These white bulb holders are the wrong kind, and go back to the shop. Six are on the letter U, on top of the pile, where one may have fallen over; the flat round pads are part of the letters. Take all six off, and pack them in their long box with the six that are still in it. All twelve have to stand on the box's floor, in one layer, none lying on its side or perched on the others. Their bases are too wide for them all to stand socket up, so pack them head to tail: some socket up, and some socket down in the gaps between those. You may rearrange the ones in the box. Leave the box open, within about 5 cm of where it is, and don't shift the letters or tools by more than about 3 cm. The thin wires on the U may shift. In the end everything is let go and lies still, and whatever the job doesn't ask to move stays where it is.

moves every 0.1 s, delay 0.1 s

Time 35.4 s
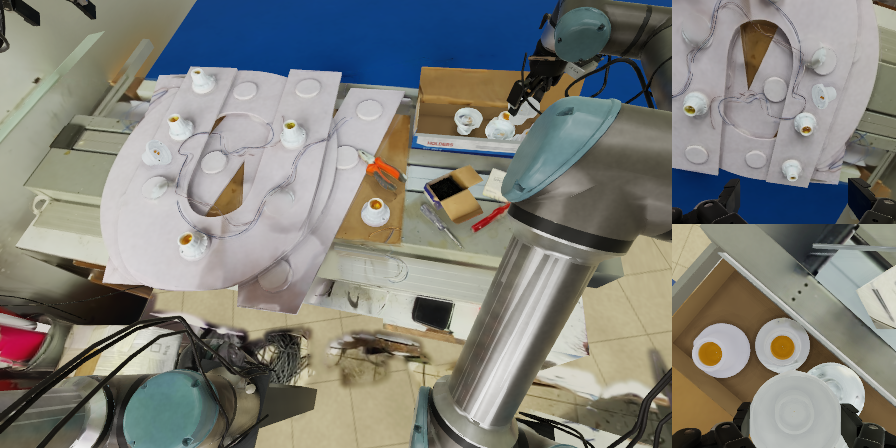C562 R614662412500600499412500453074 L387569384497591542400500494088

R585495468500512500490
R557496477500508500490
R536496485500505500490
R520496491
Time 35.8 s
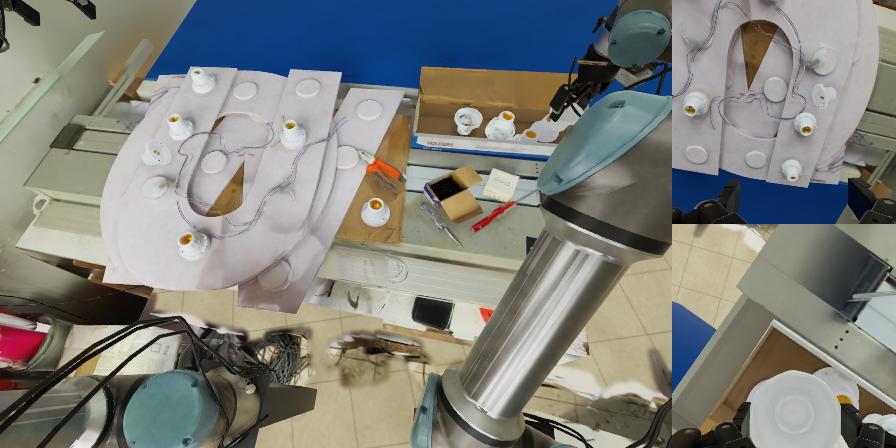C562 R633662406500600499408499462074 L387569384497591542400500494088

R510496496
R505496498
R502496499
R501496500
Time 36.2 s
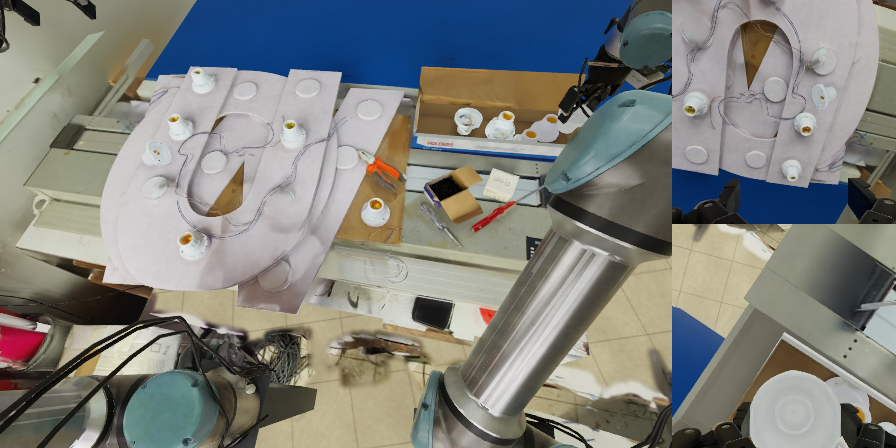C562 R635662404500600499407499463074 L387569384497591542400500494088

R500497500
R500498500
hold
hold
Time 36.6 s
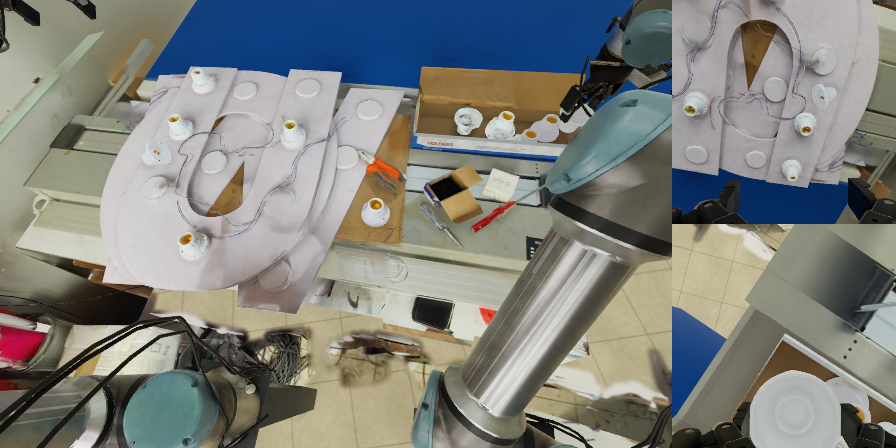C562 R636661404500600499407500463074 L387569384497591542400500494088

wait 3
R500504499500504500490
R501507497500508500490
R501512494500513500490
R502515493500517500490
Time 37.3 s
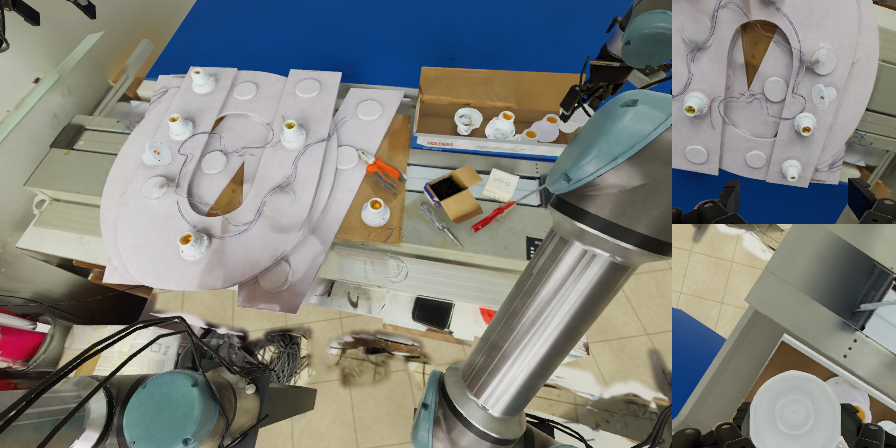C562 R636662404500600499406500466074 L387569384497591542400500494088

R502517493500515500490
R501519495500511500490
R501521497500507500490
R501522498500504500490
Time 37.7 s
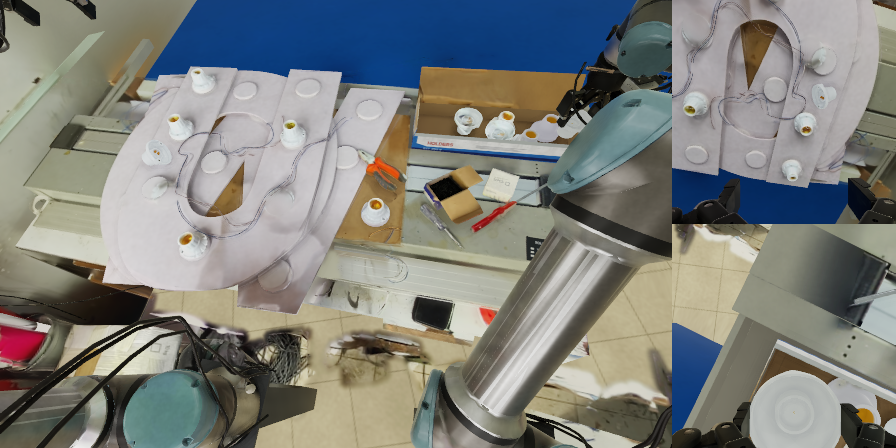C562 R636665403500600499403500477074 L387569384497591542400500494088

R500523499
R500525499
R500523499
R500521499
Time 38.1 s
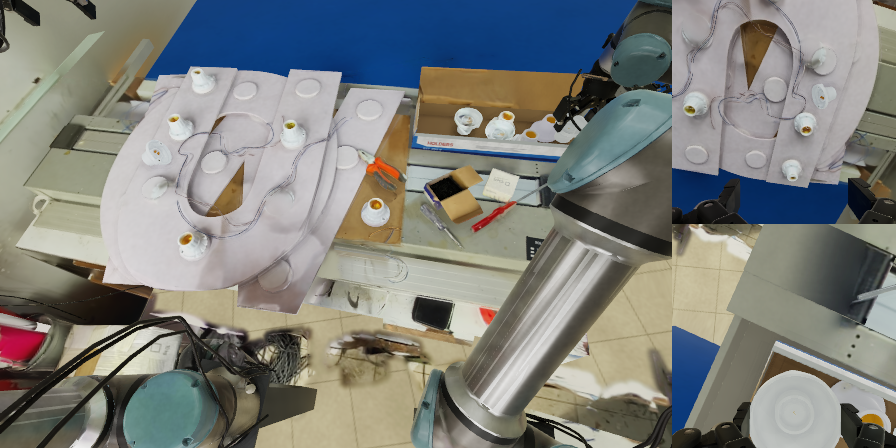C562 R636670403500600500402500478074 L387569384497591542400500494088

R500518499
R500517499
R500516499
R500515499
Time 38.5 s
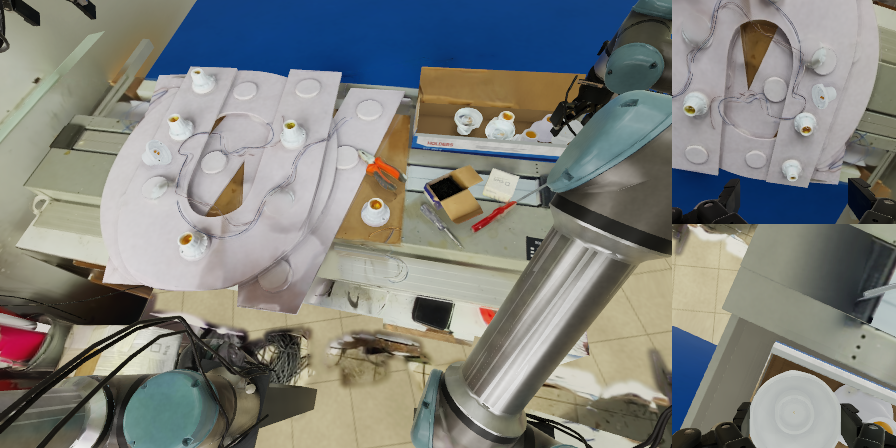C562 R636673403500600500402500479074 L387569384497591542400500494088

R500513499
R500511499
R500509499500500500514
R500508499500500500505
